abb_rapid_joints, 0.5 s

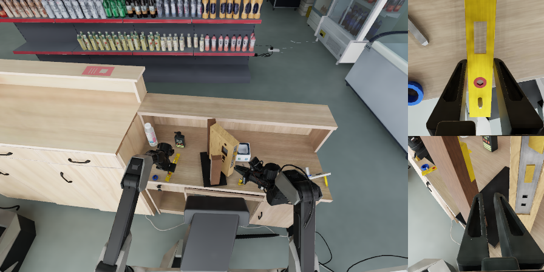R joints 12 122 -37 -75 39 -4, 419 -146 220, 61 76 -22, 75 -64 -16, 10. L joints -11 149 -112 29 -3 3, 496 214 54, 26 -14 -96, -25 -97 8, 24. Camera -59 5 1013, 65 1 -76, 1 -100 0
T_ROB_R: MoveAbsJ [11.6,122.3,-36.8,-75.2,39.0,-3.7], vmax, fine, tool0;
T_ROB_R: g_MoveTo 10.3;
T_ROB_L: MoveAbsJ [-11.1,149.4,-112.0,29.4,-2.7,2.7], vmax, fine, tool0;
T_ROB_L: g_MoveTo 23.5;

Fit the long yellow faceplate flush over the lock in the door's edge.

T_ROB_R: MoveAbsJ [12.3,107.5,-42.7,-57.6,57.2,5.3], vmax, fine, tool0;
T_ROB_R: g_MoveTo 27.9;
T_ROB_L: MoveAbsJ [-13.0,130.6,-87.9,14.1,-18.9,7.4], vmax, fine, tool0;
T_ROB_L: g_MoveTo 0.0;
